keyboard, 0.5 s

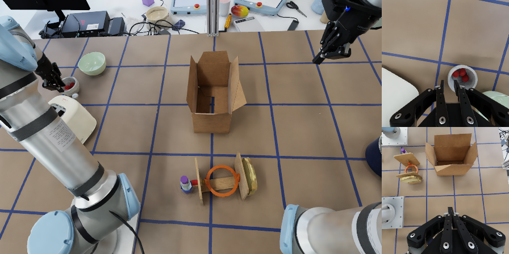R 326 464 467, -26 97 2, 8 0 100, 0. L -641 698 629, -1 100 0, -11 0 99, 30. Camera 775, -7 87 49, 100 8 0

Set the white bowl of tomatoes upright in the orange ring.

R> x1 L> f19 x1
